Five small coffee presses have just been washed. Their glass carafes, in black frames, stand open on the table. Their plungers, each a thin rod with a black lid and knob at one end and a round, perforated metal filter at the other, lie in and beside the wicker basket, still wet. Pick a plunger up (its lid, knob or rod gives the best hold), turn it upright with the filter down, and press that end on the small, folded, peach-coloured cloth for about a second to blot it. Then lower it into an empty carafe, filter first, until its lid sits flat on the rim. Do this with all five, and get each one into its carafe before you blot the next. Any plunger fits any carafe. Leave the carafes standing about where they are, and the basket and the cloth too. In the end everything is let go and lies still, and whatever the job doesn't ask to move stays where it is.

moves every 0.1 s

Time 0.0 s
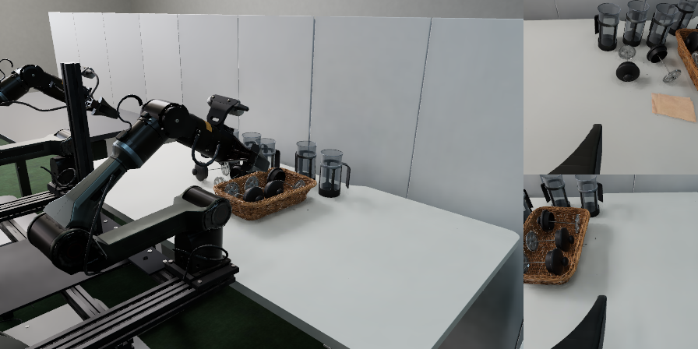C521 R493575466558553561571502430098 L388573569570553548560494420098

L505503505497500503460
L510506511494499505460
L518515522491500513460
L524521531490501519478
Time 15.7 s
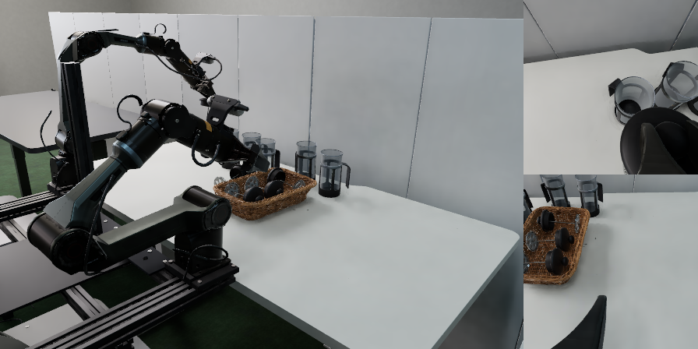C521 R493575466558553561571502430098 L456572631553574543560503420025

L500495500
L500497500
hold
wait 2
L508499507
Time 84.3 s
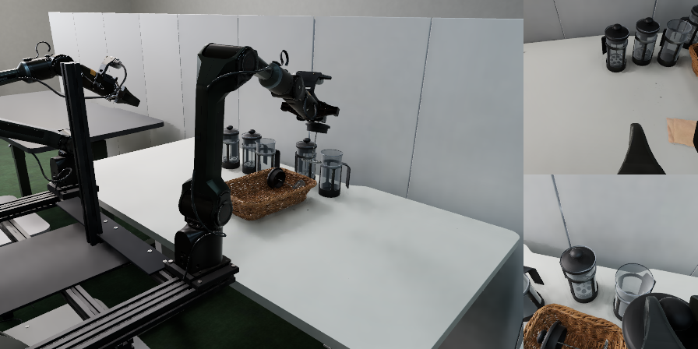C521 R542572554546550574586498448025 L402568584568553551559501419042

R501484502504500498490
R500492502
R500498501
hold
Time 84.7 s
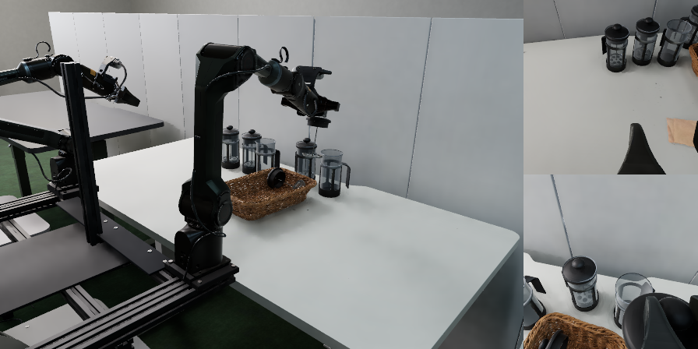C521 R542569555546547575586499448025 L402568584568553551559501419042

hold
hold
R506499509
R512498519
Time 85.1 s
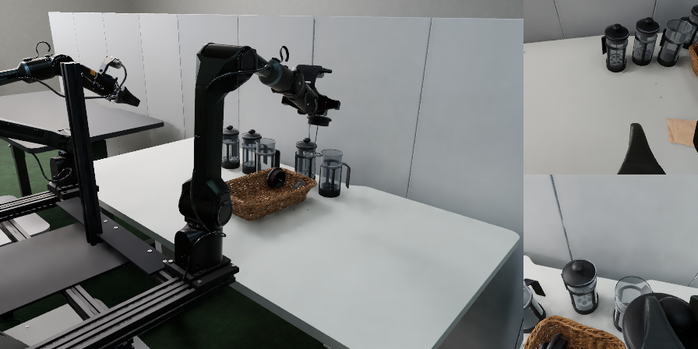C521 R543567556547546576585499448025 L402568584568553551559501419042

R523500537
R530507549499500501490
R530514551
R528519547
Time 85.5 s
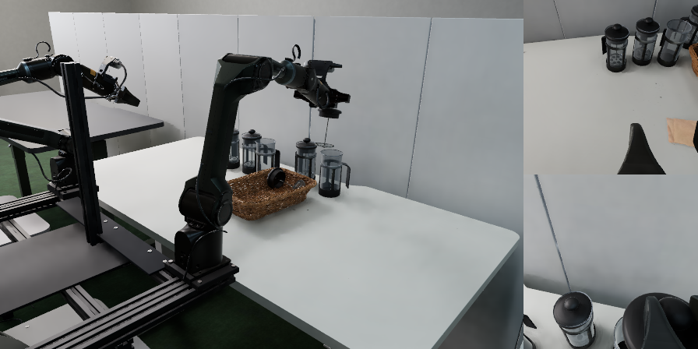C521 R554566572547544576585499448025 L402568584568553551559501419042

R521522535497499502490
R516525526497500502490
R510525518
R508524514
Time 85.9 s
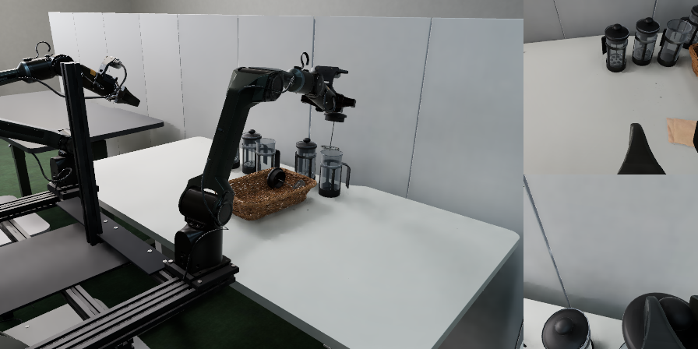C521 R559572581547545576585499448025 L402568584568553551559501419042

R507524510
R506524508
R504523505499500500490
R502522503501500499490
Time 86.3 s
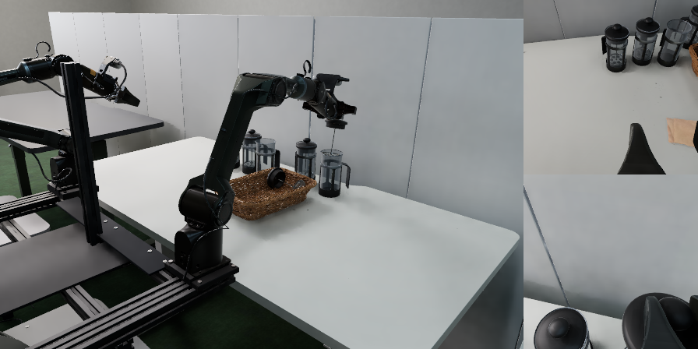C521 R560577583547546576585499448025 L402568584568553551559501419042

R500521500503500498490
R498524497503500498490
R497527494504500498490
R496525492505500497490
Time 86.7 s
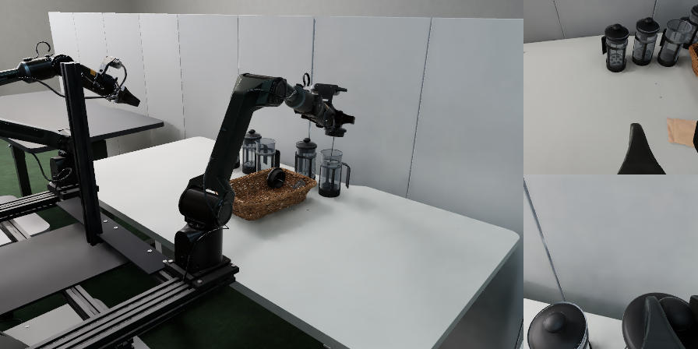C521 R560584583548540578586499448025 L402568584568553551559501419042

R495525491507500495490
R495524491508501494490
R496526491508501495490
R497529491508501496490
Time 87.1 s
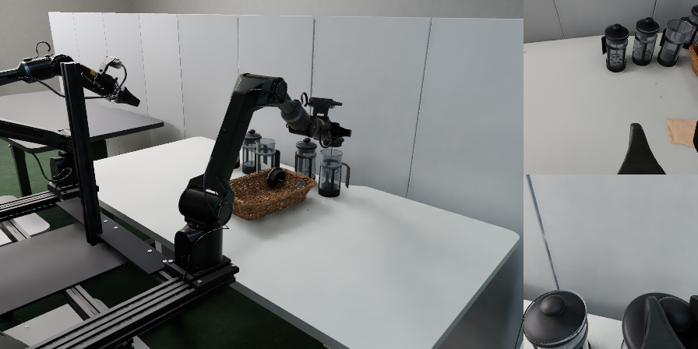C521 R558591580550529581585498448025 L402568584568553551559501419042

R498533494504501498490
R499536496
R500530498
R500523498
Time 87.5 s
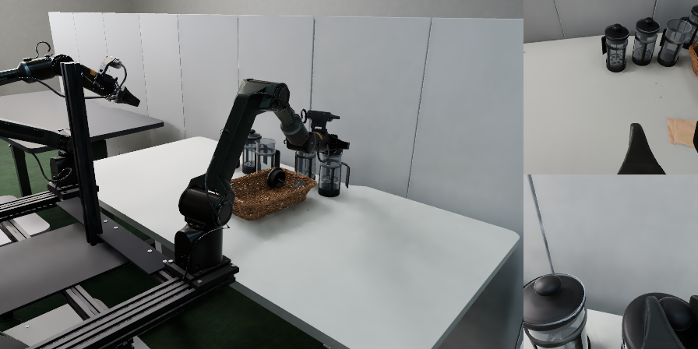C521 R557599580551526582585498448025 L402568584568553551559501419042

R500516497
R500512497
R500511497
R500511497
R500511497
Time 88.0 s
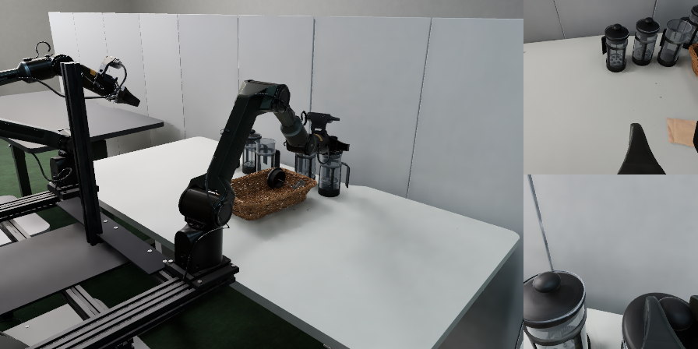C521 R557600580551526582585498448025 L402568584568553551559501419042

R500511497
R500510497
R500507498
R500503499
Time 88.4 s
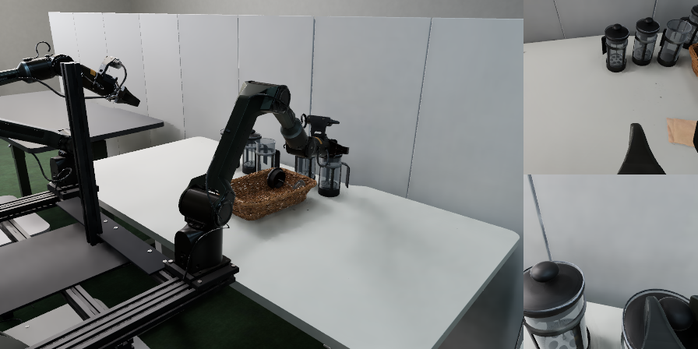C521 R557602579551527582585498448025 L402568584568553551559501419042

hold
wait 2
R500500500501500500518
R500499500501500500518
R500500500500500500514
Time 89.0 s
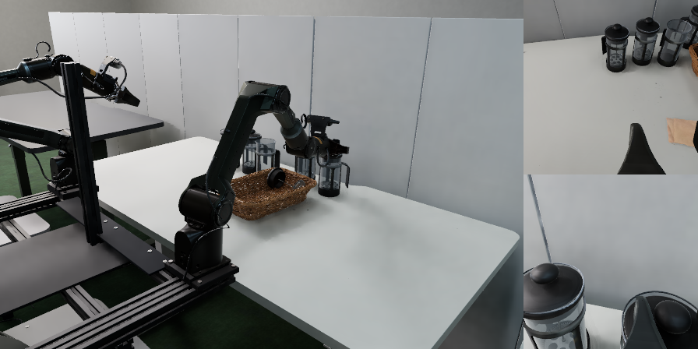C521 R557602579551526582585498448041 L402568584568553551559501419042

R500502500
R500502500
R500502499
R500502499
R496492496
R492481492
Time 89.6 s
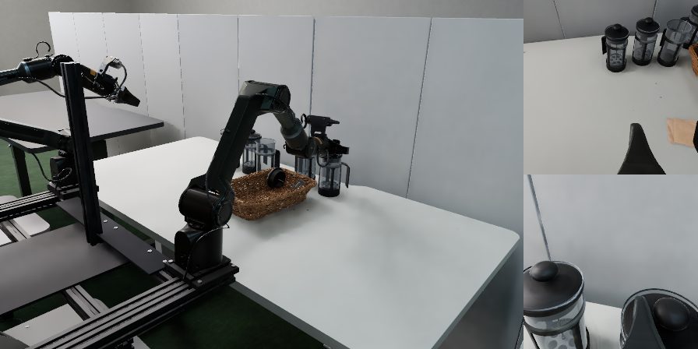C521 R557602578551528582585498448042 L402568584568553551559501419042

R478475497494495498500
R467470504490490496500
R446483519479482491500
R430497530470475488500
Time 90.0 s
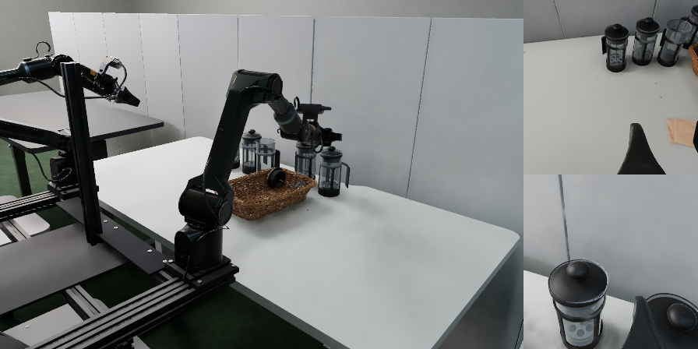C521 R547595580543538582590488458042 L402568584568553551559501419042

R421513530461470483500
R419522523456468479500
R427530508452469476500
R434538496450471475500
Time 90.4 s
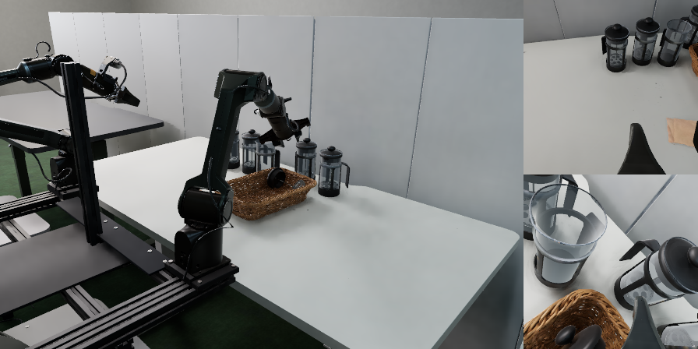C521 R521601587527568568591459505042 L402568584568553551559501419042

R448541484452475476500
R459539478455479477500
R472529478464484481500
R481521480472488484500
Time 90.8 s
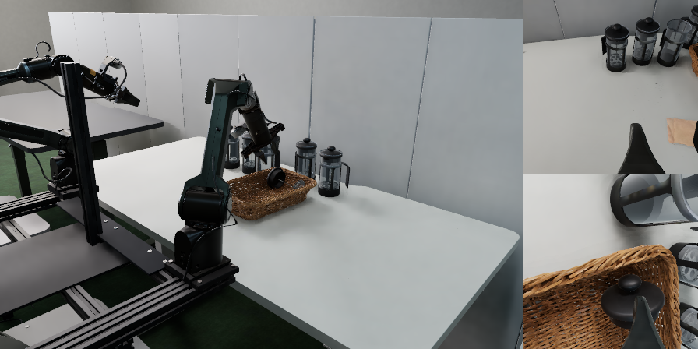C521 R508612582530586540576453544042 L402568584568553551559501419042

R489511486481492489500
R494505491488495492500
R498501496494497495500
R499499499497498497500
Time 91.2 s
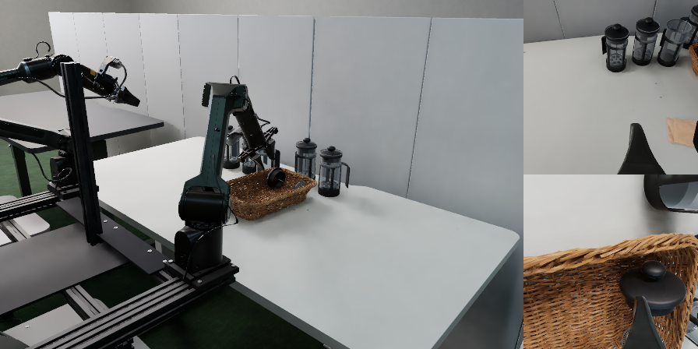C521 R505616578536589527569455557042 L402568584568553551559501419042

hold
hold
R498499501
hold
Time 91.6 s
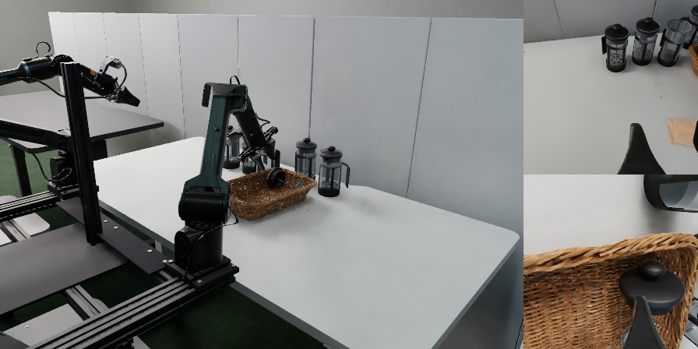C521 R505615578536589527568455558042 L402568584568553551559501419042

hold
hold
hold
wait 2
R503508504
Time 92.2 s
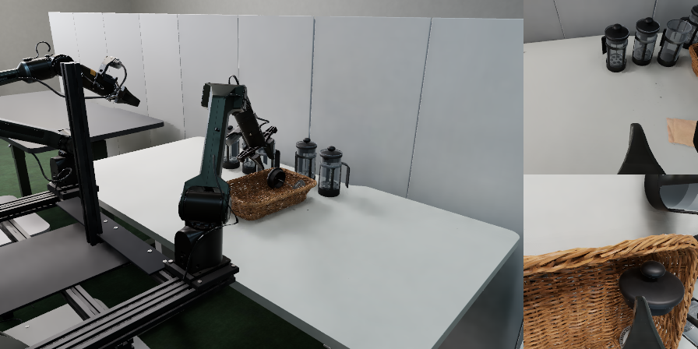C521 R505615579537589527567455558042 L402568584568553551559501419042

R505516508
R509526511
R512531513
R512527513
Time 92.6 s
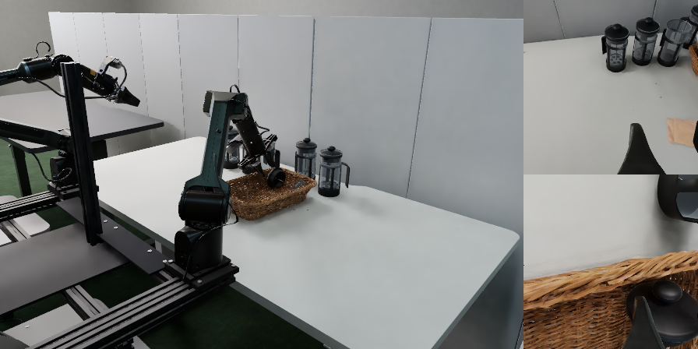C521 R506624582537589526567456560042 L402568584568553551559501419042

R512521511
R509513508
R507507507
R505503505
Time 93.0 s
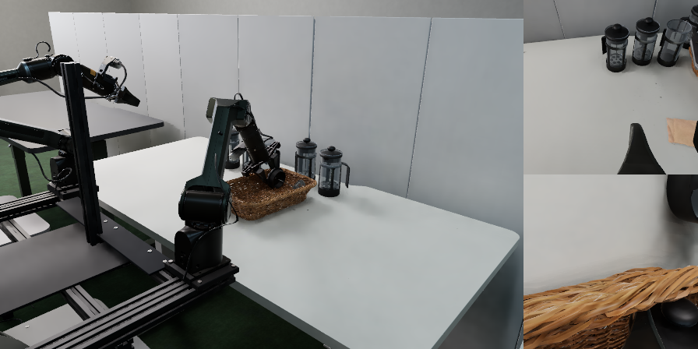C521 R508629583537589525567456559042 L402568584568553551559501419042

R504500504
R504499503
R504499502
R504499502
R504499502
